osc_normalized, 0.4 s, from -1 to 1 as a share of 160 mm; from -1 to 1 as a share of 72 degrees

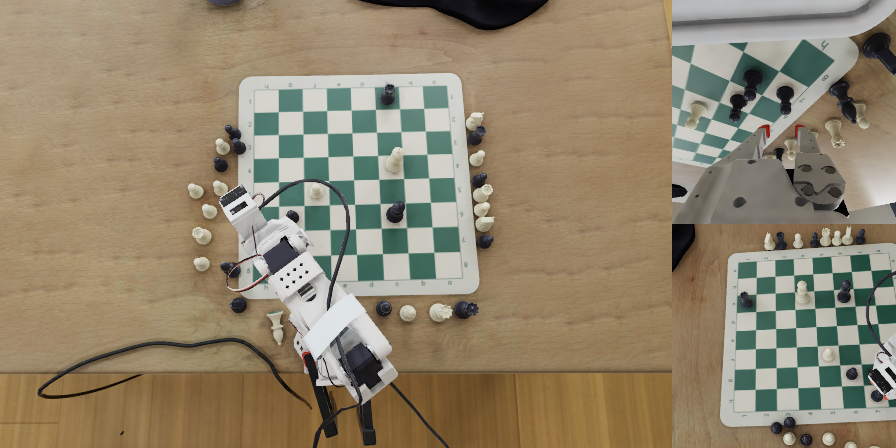R 125 88 62, 33 22 -92, -51 86 2, 23. Camera 1 0 715, 20 -2 -98, -7 -100 1

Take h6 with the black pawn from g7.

[-0.061, -0.092, 0.002, 0.009, -0.015, -0.049, 0.58]
